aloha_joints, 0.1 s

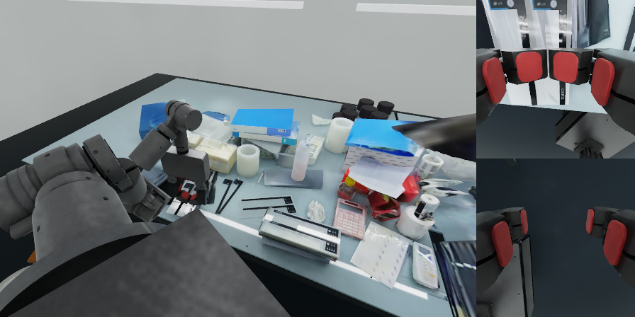R joints 92 -73 59 110 10 -94 -146, 368 -414 -127, 17 0 -99, 1 -100 0, 106. L joints -98 -57 73 -107 -33 121 -28, 376 680 5, 1 0 -100, 52 -86 0, 0. Torso joints 577. Base. Head 50 39. Camera 116 47 768, 50 61 -61, 78 -63 0
[-1.714, -0.998, 1.269, -1.859, -0.574, 2.113, -0.488, 0.00, 1.597, -1.275, 1.022, 1.929, 0.177, -1.640, -2.548, 1.00, 0.577, 0.000, 0.000, 0.000, 0.881, 0.674]

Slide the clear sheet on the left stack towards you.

[-1.708, -1.002, 1.265, -1.873, -0.575, 2.120, -0.491, 0.00, 1.597, -1.275, 1.022, 1.929, 0.177, -1.640, -2.548, 1.00, 0.577, 0.000, 0.000, 0.000, 0.880, 0.674]
